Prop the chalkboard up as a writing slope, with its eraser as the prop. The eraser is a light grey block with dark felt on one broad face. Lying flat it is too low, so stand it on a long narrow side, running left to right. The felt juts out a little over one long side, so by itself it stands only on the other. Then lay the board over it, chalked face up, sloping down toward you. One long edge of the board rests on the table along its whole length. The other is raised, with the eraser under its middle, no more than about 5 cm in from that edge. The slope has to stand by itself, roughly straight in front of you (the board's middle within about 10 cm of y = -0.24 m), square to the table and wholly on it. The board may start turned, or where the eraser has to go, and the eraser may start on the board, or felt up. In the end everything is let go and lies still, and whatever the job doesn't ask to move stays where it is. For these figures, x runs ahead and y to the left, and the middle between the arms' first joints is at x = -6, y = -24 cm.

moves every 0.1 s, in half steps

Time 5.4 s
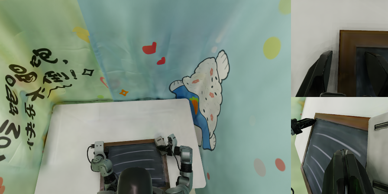C562 R519750298413543523549579536000e553729250 L437766299495580560600500508043e461740241

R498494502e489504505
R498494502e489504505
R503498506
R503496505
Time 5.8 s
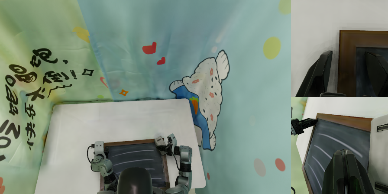C562 R518750298412542523548580537000e552729250 L437766299495580560600500508043e461740241

hold
hold
hold
R504496501508502489514 L500488500
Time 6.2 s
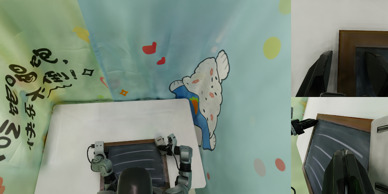C562 R519749298412542523548579537002e552730250 L437766299496580560600500508043e461740241

R508494501517504480509 L500476500
R514494502525508465515 L500466500
R520492503530510458510 L502464502e488496516
R522492505533512454519 L502464502502500500506e491496519
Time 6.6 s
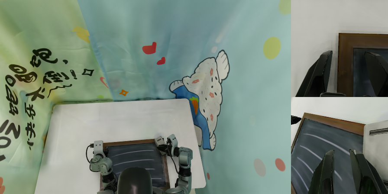C562 R521748298423554534564562546021e552731247 L438761299497580560600499507044e458740243

R522492503533512454514 L496464499500498502506
R520498503533512454526e502506470 L494478497
R522502503533512452520 L498490500
R516502502533510454530 Le527500506
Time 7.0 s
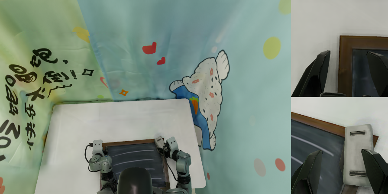C562 R526748299445565552582531549054e552732242 L438757299496580559600499508048e456739245

R516502502535508454522 Le533500507
R518502504530508462522 L492498499
R514500504525506467513 L484496498501498506500
R507500505515504482506
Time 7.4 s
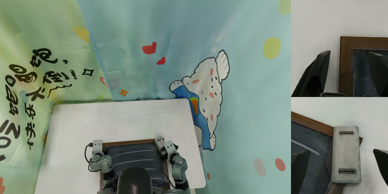C562 R528748299461566564587505549081e551733236 L437757299495580559600501508048e459739246

R502500502507502491500 Le520500505
L504500501e518500504
hold
R502504498 L496498499
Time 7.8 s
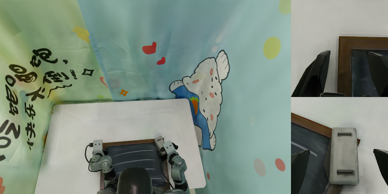C562 R528748300463565566588502548081e550733236 L437757299496580560600500508048e461739246

R502504498 L500498502
hold
hold
hold
